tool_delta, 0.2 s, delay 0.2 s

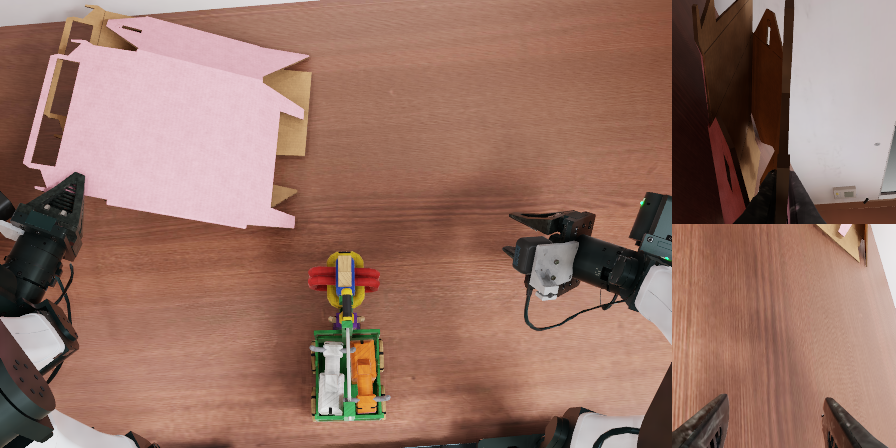R 234 822 270, -70 51 50, 9 -63 77, 45. L -353 759 323, 28 9 96, 26 -96 2, 2. Camera 909, -1 94 33, 100 1 0

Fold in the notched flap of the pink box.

R500500500500500500499 L455517529498490504498
